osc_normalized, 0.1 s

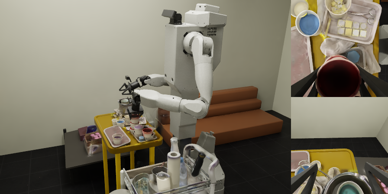R 441 -249 226, 93 0 -36, 0 -100 0, 89. L 421 35 114, -1 -35 -94, -100 -1 2, 64. Camera 942 1774 937, -31 -89 -34, -94 33 0

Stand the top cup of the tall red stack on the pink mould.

[0.000, 0.000, 0.000, 0.000, 0.000, 0.000, -1.00, 0.055, -0.003, 0.031, 0.000, 0.005, -0.002, -0.41]
